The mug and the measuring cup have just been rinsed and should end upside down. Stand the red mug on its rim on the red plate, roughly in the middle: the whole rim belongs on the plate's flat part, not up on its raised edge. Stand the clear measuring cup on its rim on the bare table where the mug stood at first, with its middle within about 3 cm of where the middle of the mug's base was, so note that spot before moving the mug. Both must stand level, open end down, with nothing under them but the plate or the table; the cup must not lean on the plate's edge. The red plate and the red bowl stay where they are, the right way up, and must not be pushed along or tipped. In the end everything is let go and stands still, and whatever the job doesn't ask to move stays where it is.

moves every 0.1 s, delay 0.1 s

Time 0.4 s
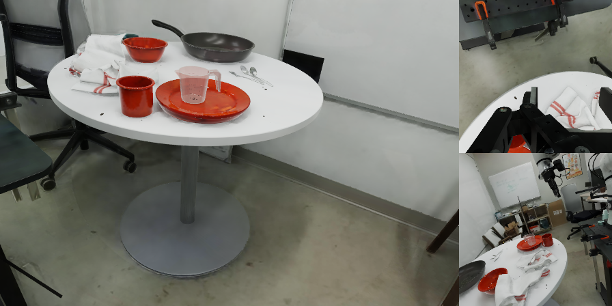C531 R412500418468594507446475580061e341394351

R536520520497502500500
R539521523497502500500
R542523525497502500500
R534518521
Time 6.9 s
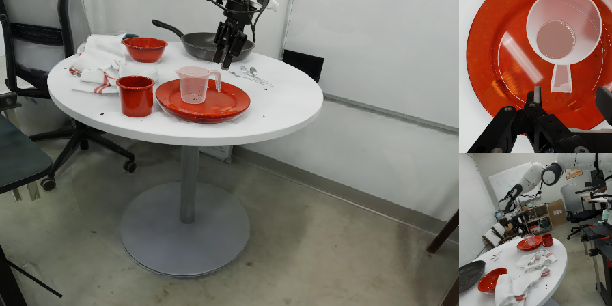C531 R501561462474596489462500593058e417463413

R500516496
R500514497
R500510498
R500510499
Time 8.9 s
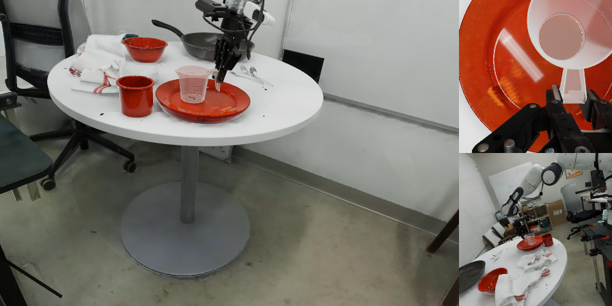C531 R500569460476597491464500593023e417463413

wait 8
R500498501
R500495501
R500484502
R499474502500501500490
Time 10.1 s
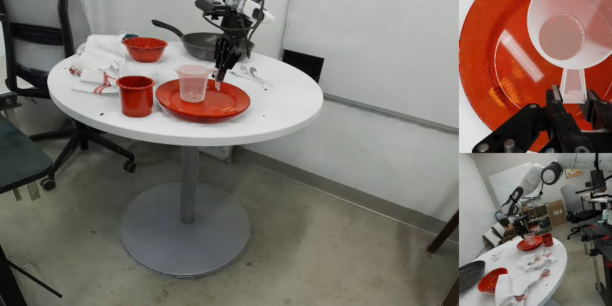C531 R500568460476597490465500594023e416462413

R495466508500506501490
R488462513499510501490
R480466522499518502490
R474472528498523502490
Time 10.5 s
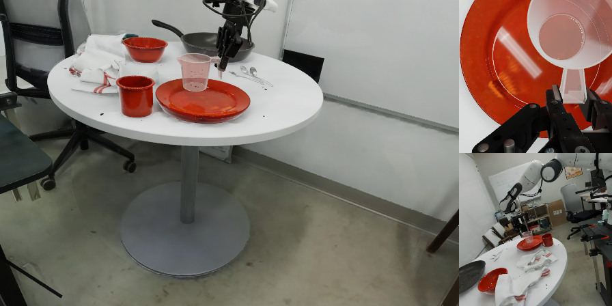C531 R500559465477597494471499596023e415457414

R469479531498526503490
R467484532498527503490
R467487532498528502490
R468488532498529501490
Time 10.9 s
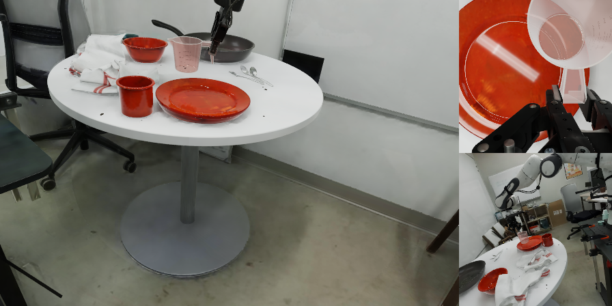C531 R492554476474597500496499600023e411452417

R468490532498529501490
R467492532498530501490
R466494533499530501490
R466496533499529501490
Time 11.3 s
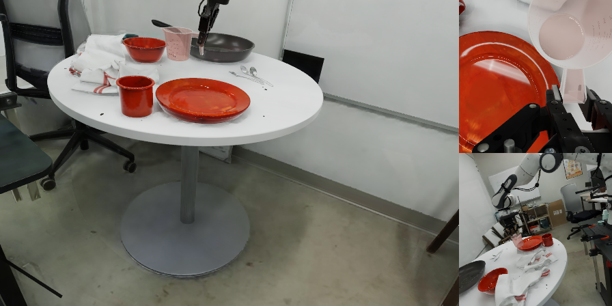C531 R485552486475597506521499598023e407447420

R474497521499521501490
R474497520498520501490
R473497522499522501490
R472499525499523501490
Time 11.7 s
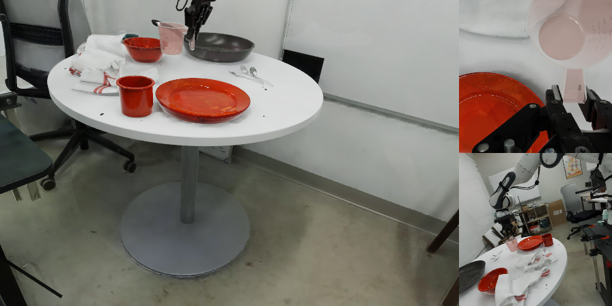C531 R477552495477597511542500591023e402443423

R470500526499522501490
R474505521499518501490
R479510517499515501490
R486519509499511501490
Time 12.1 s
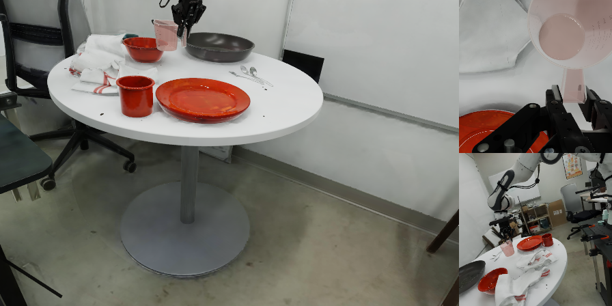C531 R470553504479597515558500581023e397441425

R491525504499508501490
R496531502499505501490
R498533503500504500490
R499529504
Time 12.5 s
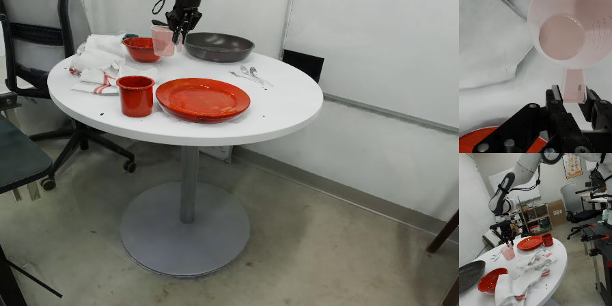C531 R467559504480597516564501577023e396442427

R498525506
R498521507
R498517508
R499515508
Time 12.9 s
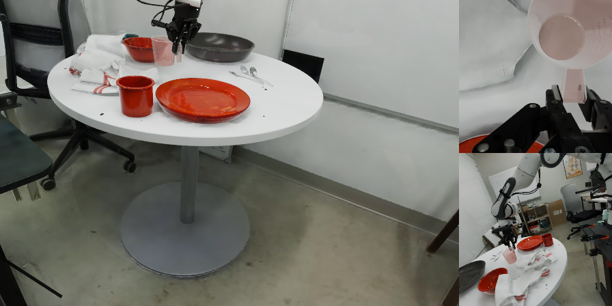C531 R467566503481597516565501576023e397445428

R499511508
R500511509
R500511509
R500513509
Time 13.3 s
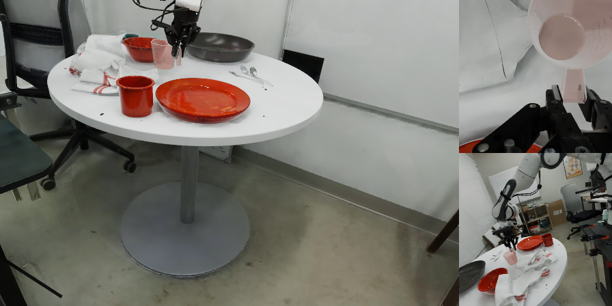C531 R467568503481597516565501576023e397447428

R500513509
R500512510
R500509510
R501507510
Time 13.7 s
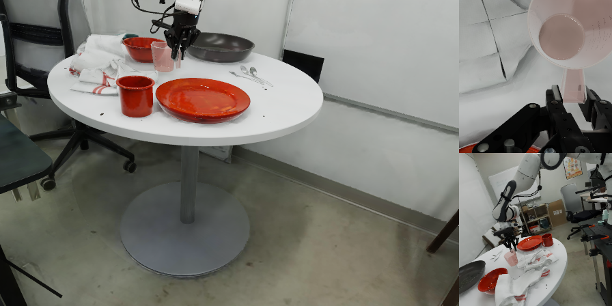C531 R467570503481597515565501576023e397447429

R501505510
R501504510
R501504510
R501504508
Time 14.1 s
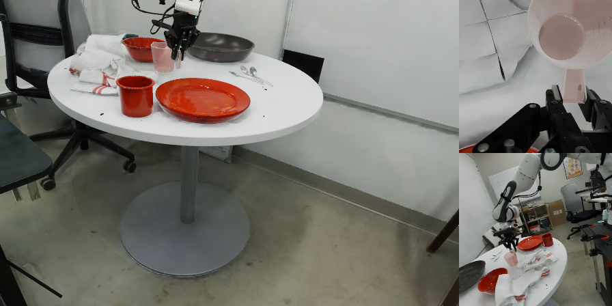C531 R467570504481597516565500576023e397448429

R501504505
R501502502
hold
hold
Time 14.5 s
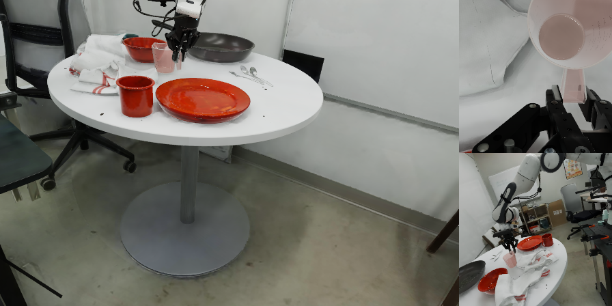C531 R467572506481597517565500576023e398450429

R499498499
R498498499
R498499498
R497499498
R498499498
R498499498
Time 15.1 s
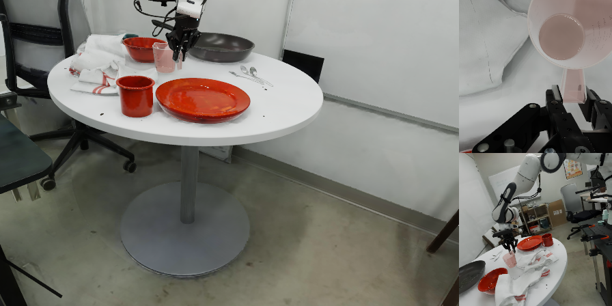C531 R467572506481597517565500576023e398451429

R499499498
R499499499
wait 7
R500500499
R500502499
R500502499499499500524
R500502499499499500524
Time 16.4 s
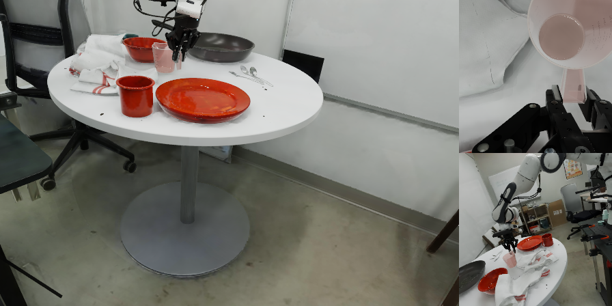C531 R467572506480597517565500576023e398451429

R500502499499500500524
R501502500500500500515
R501502500500500500506
R501502500
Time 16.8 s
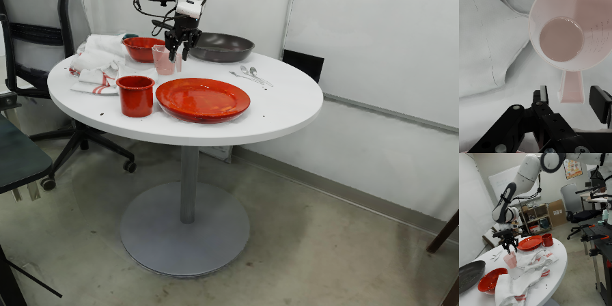C531 R467572505480597516565501576047e398450429

R501502500
R501502500
R501502500
R501502500
R501502500
R501502500
R502498500
R502495499
R503484495499501499500
R504474490498502499500
R499467480495507498500
R492463470492511496500
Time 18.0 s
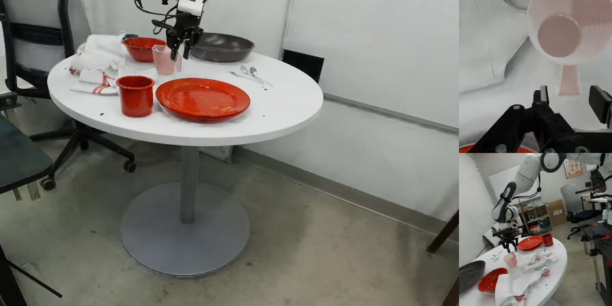C531 R469569504481597515567501574046e397448428

R482469459488516495500
R473475452486518493500
R475483462490514494500
R475491460490515493500
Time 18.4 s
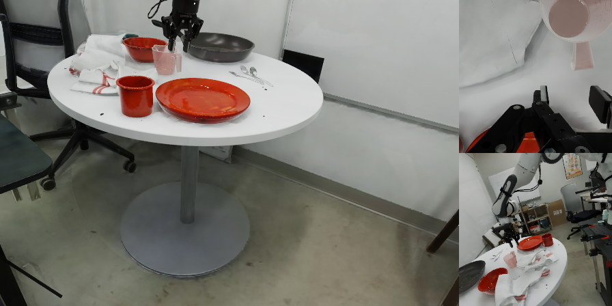C531 R466561494487599505577507563046e391439429

R476496455489517492500
R482498462492514494500
R480498460491515493500
R479498458490517492500
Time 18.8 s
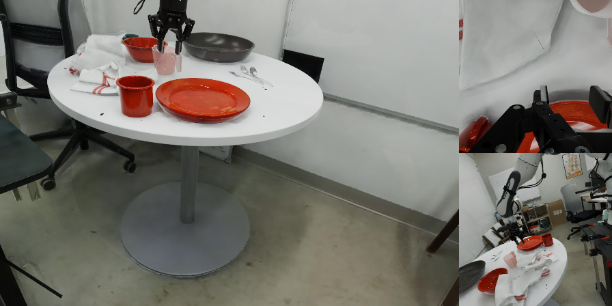C531 R462562485492600496585509552046e384434429

R483497466493513493500
R480498464492514493500
R479499461491516492500
R483497467493513494500
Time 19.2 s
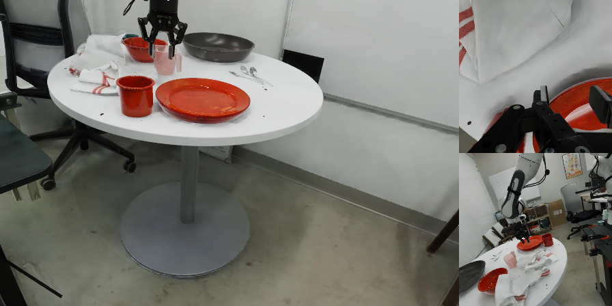C531 R458563476497599486592509538046e378431431

R482498467493512493500
R483498469493512494500
R484498469493512494500
R486497477496509495500
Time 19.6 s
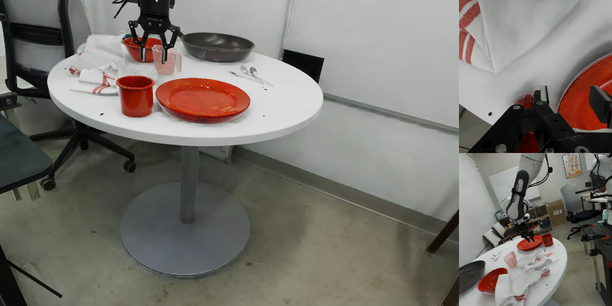C531 R454564465500597475597506523046e372430432

R487497480497508496500
R488497482497507496500
R489497482497506497500
R489497484498505497500
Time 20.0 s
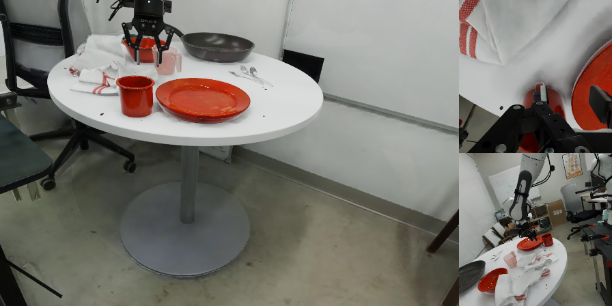C531 R452564461501595470599504516046e370429433

R489498485498505498500
R490498486498504498500
R491498489499503499500
R491498490499503499500
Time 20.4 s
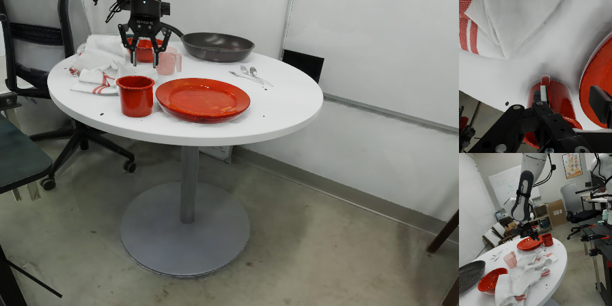C531 R451564458502594467599502511046e368429433

R491498489499503499500
R492497490499503499500
R492497492
R493497494
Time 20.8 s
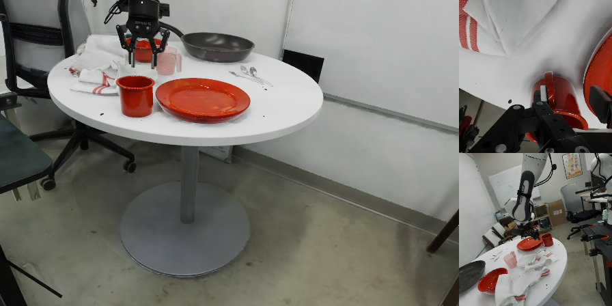C531 R450565456502594466600501507046e367429433

R493497496
R494497496
R494498497
R495497498
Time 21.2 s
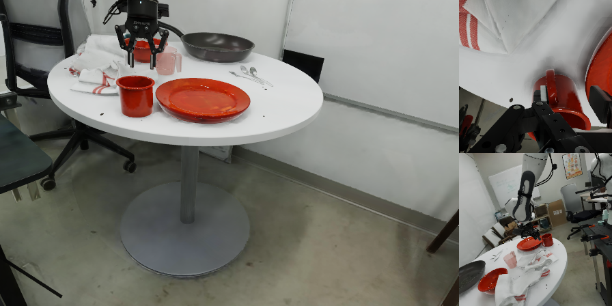C531 R449565455502594465600500507046e366428433

R496497499
R498497500
R500498501
hold
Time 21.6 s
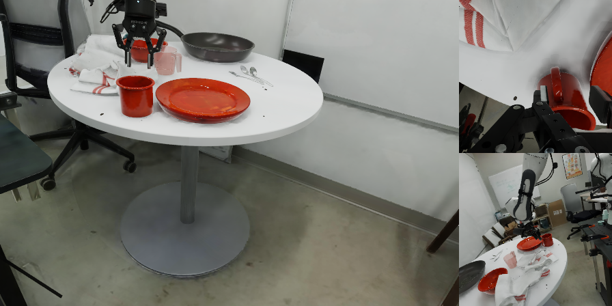C531 R448564454501594465600501507046e366427433

R502501501
R502502501
R502502501
R502502501
